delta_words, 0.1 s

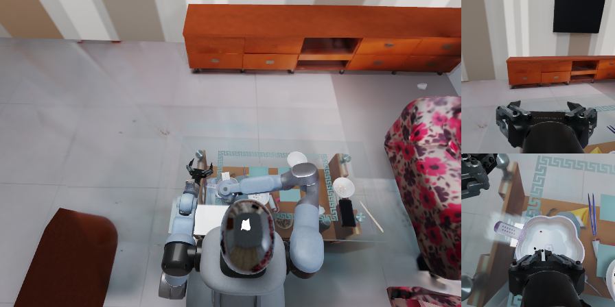R -17 1368 495, -5 96 29, 99 1 15, 8. L -144 1238 639, 18 28 94, 98 0 -19, 103. Camera 1384, 1 88 48, 100 -1 0

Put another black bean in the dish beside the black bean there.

R right 1 down 1 away 1 open 12
